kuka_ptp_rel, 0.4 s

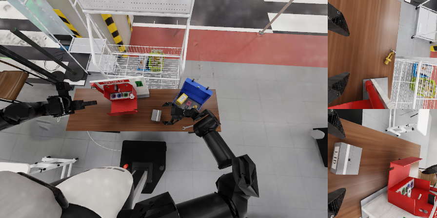R joints -27 -70 58 -90 -33 -16 54, 396 -224 137, 10 80 -59, 99 -3 13, 98. L joints -90 68 -110 -116 136 20 58, 458 272 157, 40 4 -92, 13 -99 1, 77. Camera 240 -253 854, 26 0 -97, 2 -100 0

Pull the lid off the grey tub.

R: PTP_REL {A1 2.06, A2 2.63, A3 0.43, A4 6.75, A5 -3.74, A6 -3.40, A7 2.17}
L: GRIP(76.7)
